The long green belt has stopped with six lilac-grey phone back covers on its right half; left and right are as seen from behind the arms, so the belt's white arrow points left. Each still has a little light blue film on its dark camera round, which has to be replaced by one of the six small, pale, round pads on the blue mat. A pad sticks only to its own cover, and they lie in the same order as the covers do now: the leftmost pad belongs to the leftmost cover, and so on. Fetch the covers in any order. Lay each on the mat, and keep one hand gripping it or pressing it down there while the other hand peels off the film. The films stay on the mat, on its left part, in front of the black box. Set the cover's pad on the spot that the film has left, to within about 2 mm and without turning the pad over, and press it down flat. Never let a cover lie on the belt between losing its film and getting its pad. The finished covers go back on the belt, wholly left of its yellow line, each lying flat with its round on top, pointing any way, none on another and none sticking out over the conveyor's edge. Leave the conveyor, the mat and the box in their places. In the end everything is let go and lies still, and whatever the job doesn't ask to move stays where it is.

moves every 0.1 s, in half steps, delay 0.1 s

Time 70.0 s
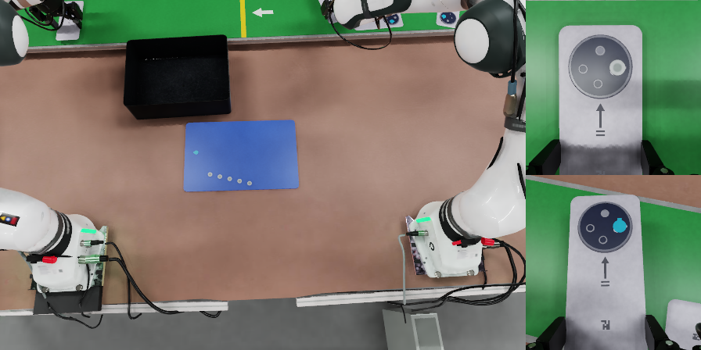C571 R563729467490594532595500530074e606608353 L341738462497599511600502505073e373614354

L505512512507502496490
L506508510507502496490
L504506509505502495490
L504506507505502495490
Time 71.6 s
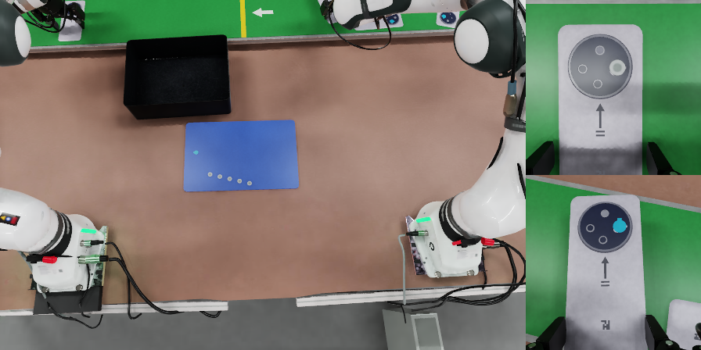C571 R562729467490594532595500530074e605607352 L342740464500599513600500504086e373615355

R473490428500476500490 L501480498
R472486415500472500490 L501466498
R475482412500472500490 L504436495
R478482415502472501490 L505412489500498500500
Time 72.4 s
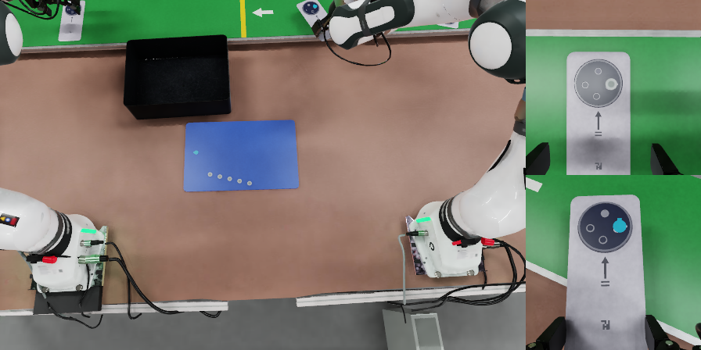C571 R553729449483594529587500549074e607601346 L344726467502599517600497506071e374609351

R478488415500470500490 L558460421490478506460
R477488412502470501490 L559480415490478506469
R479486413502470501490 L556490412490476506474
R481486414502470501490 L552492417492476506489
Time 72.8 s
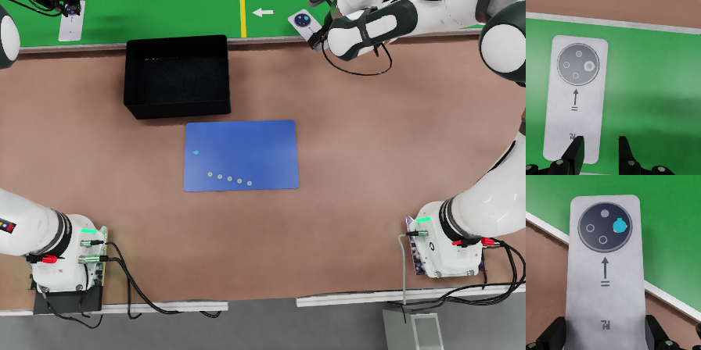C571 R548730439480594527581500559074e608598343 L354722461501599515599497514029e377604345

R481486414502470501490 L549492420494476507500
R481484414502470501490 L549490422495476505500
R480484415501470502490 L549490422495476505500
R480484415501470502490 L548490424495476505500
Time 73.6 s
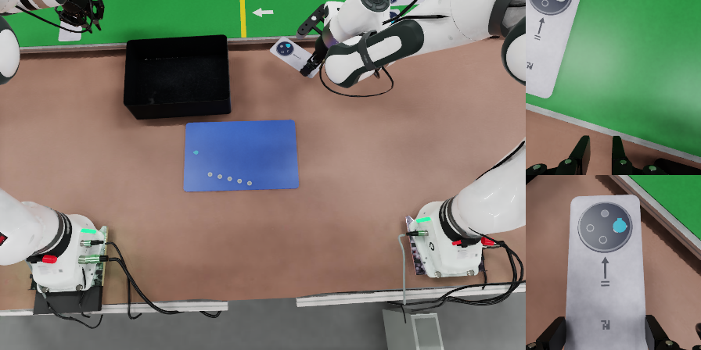C571 R538730417474594520562500579074e610594337 L373722447499599511594498535023e384597336

R482484418502472501490 L548490426496476505500
R481484420502472501490 L547490428496476505500
R483484420502474501490 L547490428497476503500
R482486422503474503490 L547490428497476503500
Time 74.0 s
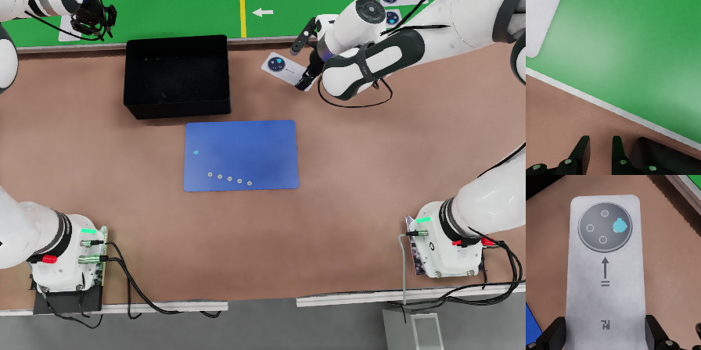C571 R533731405471595516551501586074e610592335 L382722440497600509589498546023e387595331

R482490422503474503490 L547488428499476504500
R484494423504472501490 L547488428499476504500
R484498425504474501490 L549488431499476504500
R483500427504474501490 L549490431499476504500
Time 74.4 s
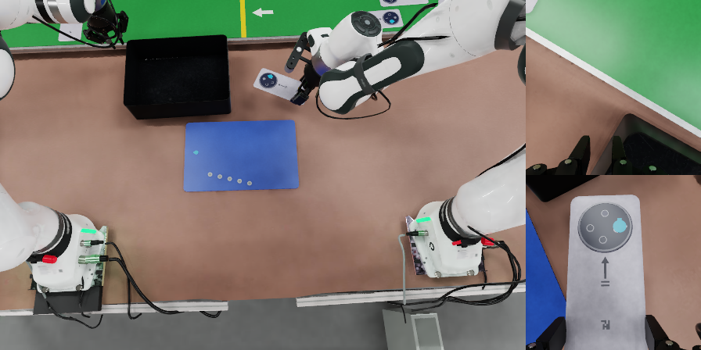C571 R528732394469594512539501592074e610591333 L392722433497600507583499555023e388592326

R483502427504474501490 L549490431499476504500
R483506429502474501490 L546490432499476504500e478474461
R482510431502474501490 L546490432499478502500e475476462
R480514432504474501490 L548490433499478502500
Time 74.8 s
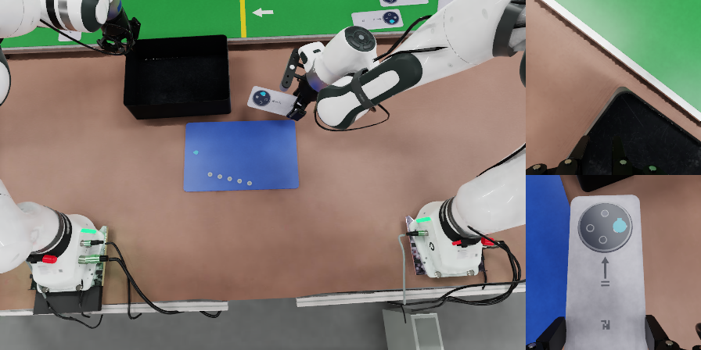C571 R524734382468595507526501597074e609591331 L402723425496600506576500565023e389590322

R475520433503474503490 L550488433499478502500
R471526432503474503490 L550488433499478502500
R468530431501472502490 L553490432499478502500
R468534431501472502490 L551492431498476501500
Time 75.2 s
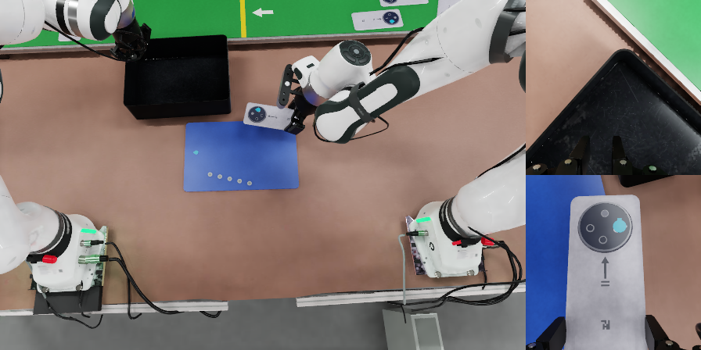C571 R521736373468595505517501599074e607591331 L411723419496600505569499572023e389589319

R467534433501472502490 L550492433498476501500
R468538435501472502490 L548492433498476501500
R472542438501472502490 L548490433499478502500
R478550452503478503490 L546490432499478502500
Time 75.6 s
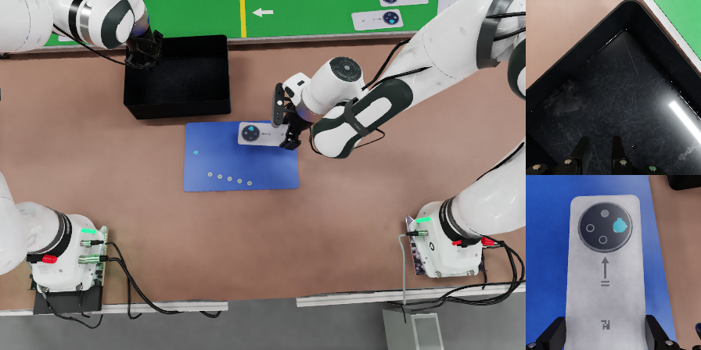C571 R516742361468595500503501600074e603594333 L422723411497600503559499580023e390588316

R485558467503482503490 L548488433499478502500
R491554481503488503490 L548490433499478502500
R494550492501490502490 L546490434499478504500
R494534500501492504490 L546490434499478504500
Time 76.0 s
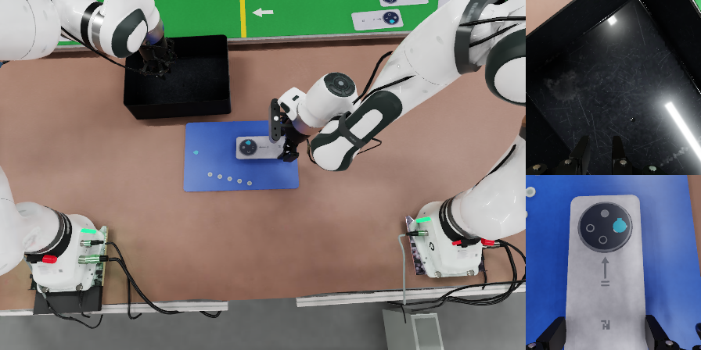C571 R515748356468595499498501600074e598597336 L430723405498600503552499586023e391588314

R492522506501494504490 L544490433499476504500
R488514507501494504490 L544490433497476503500
R487508509503496503490 L541490435497476503500
R485506508503496503490 L541490435497478503500
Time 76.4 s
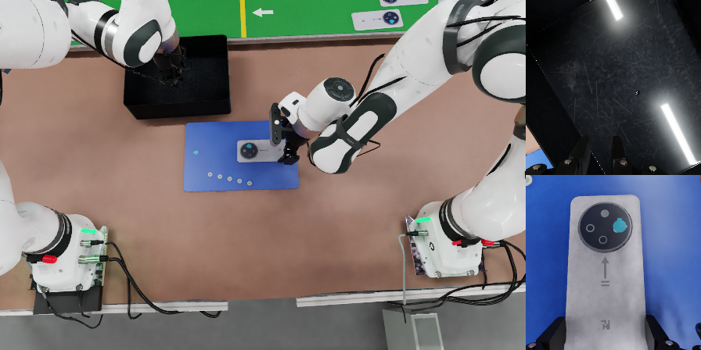C571 R515752356467595498498501600074e596600338 L440723398498600502542499591023e392588312

R486506506503496503490 L543490435498478501500
R486504504 L546490434498476501500
R487504503 L546490434498476501500
R489504503 L548490434498476501500
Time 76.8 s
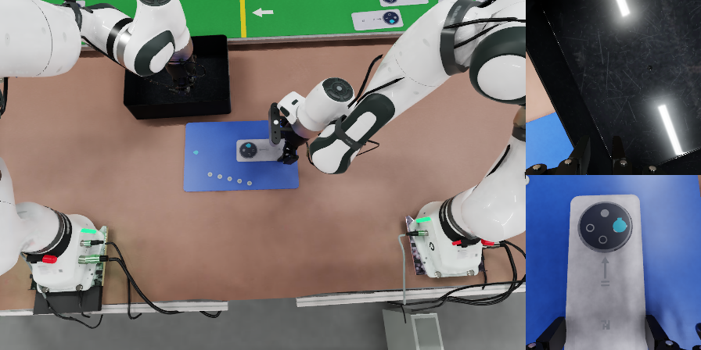C571 R515752357467595499497500600074e596600338 L449724392499600502532499595023e394588310

R489504503 L549488437498476501500
R489504503 L550488439498476501500
R491504504 L552488442498474501500
R493504502 L552490442498474501500
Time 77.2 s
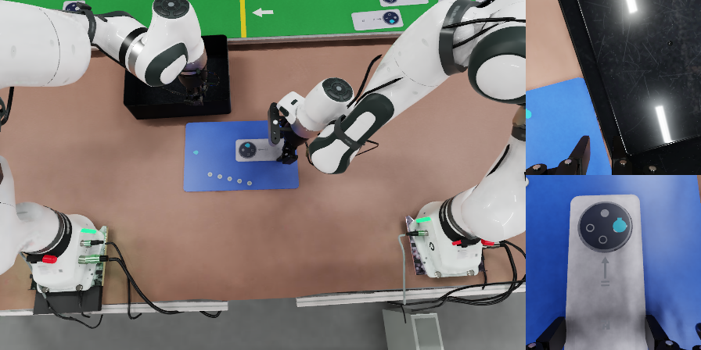C571 R514752357467594499497500600074e595600338 L458723384499600501522499597023e396588308

R496502501 L554492442498474501500
L553496444498474501500
L555500445498474501500
L554508449498476501500
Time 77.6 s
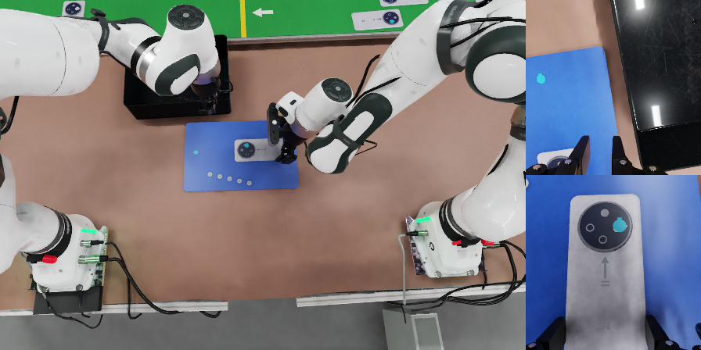C571 R513753357466594499496500600074e595601339 L467722377501600501512499599023e397588306

L555516451497476503500
L552530455497480503500
L553542459499482504500e547524503
L548554464499484504500e552528506
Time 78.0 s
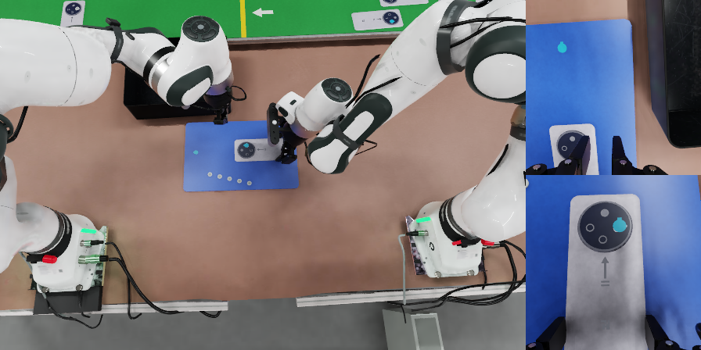C571 R513753357466594499496500600074e595601339 L476724369502600500503500600023e400589305

L546562469501486504500
L539568478501490504500
L534568483501492504500
L526552491501494502500
